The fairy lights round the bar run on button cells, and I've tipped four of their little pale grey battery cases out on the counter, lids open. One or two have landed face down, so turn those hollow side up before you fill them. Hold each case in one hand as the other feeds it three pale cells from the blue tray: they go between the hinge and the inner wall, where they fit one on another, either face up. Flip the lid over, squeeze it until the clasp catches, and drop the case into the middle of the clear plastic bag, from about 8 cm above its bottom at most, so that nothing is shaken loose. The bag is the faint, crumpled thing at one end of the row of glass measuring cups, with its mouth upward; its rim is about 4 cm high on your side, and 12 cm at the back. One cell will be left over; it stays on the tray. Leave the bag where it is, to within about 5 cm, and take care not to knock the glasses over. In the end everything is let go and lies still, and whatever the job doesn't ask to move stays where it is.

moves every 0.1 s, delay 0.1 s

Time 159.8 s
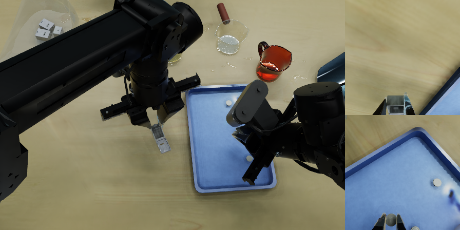C566 R540666318444573539557500582009 L504667320509598480589501547017

R494467496 L507498503493478495490
R483472495 L507498503493478494490
R473488497 L506499502494479494490
R469501502498503499500 L506497503495481494490
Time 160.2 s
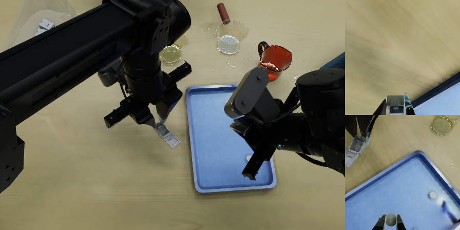C566 R534655317442572538555499584010 L505668320520595475573502568017

R470508504499503499500 L507494503496484494490
R473504506500503499500 L507495503497488494490
R477501507501503500500 L506496502498491495490
R481502506501503500500 L505496503499493496490
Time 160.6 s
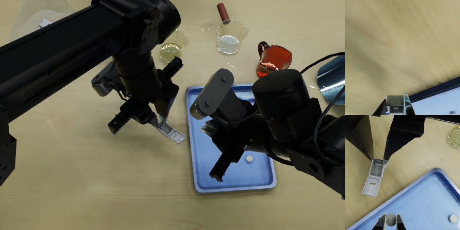C566 R523657316443573537555500584010 L506668321528593475562502578017

R486502505501503499500 L504496503500494496490
R489501505 L504496502500495496490
R491500505 L504495502500496497490
R493501505 L504495502500498497490
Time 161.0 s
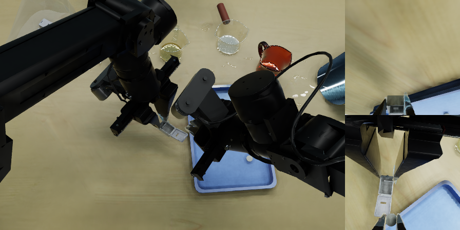C566 R518658317444573538555500583010 L507668321531592476558502581017

R493501504 L503495501
R493501504 L502495501
R493500504 L502495501
R495500504 L502495501
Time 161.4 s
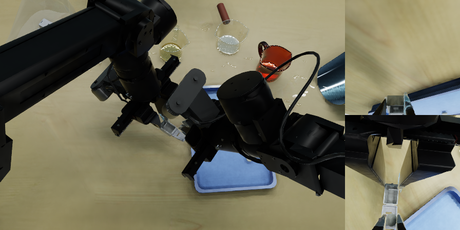C566 R515659317444574538556500583010 L507668321532592476557502582017

R498500504 L502496501
R500500503 L501497501
R500499503 L501498501
R500499503
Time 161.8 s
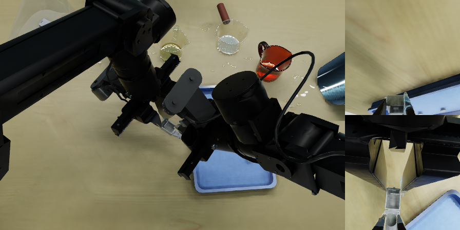C566 R514659317444573538556500583010 L507667321533591476557501582017

R501499503
R501500502
hold
hold
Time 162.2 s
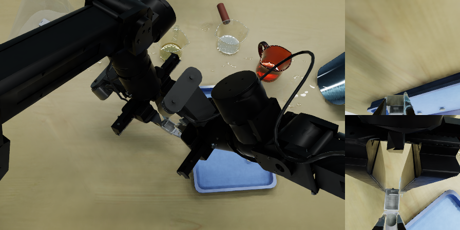C566 R514659318445573539557499582010 L508667322533591476557501582017

hold
hold
R494505504
R489511508
R490513507
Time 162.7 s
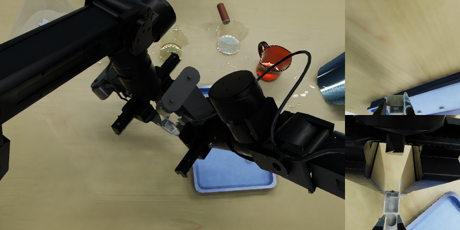C566 R512661319445574539557499582010 L508667322533591476557501582017

R493510505
R496504503
R499502501
hold
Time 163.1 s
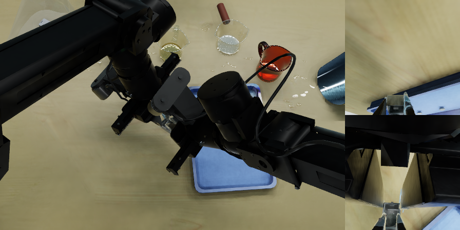C566 R510663320445573539557499582009 L508667322533591476557501582017

hold
R501501499500500500505
R501501499500500500505
hold
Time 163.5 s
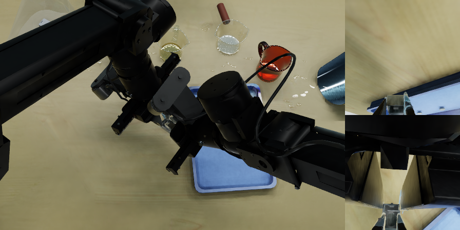C566 R510663320444573539557499582013 L508667322533591476557501582017

hold
hold
hold
R514494497500500500507
R527488495500500500507
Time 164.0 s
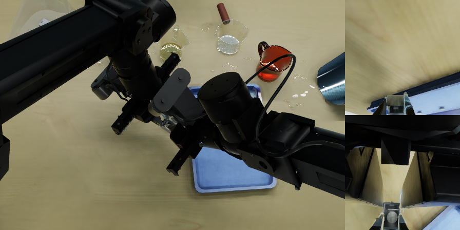C566 R511663320444573540557499582016 L508667322533591476557501582017

R523489495
R524500496
R531508497498498499500
R538510500
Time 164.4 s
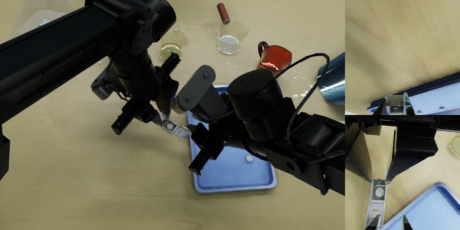C566 R521660320445573541558499581020 L508667322533591476557501582017

R527506499
R525508499499496500500
R526509499499496501500
R526511499
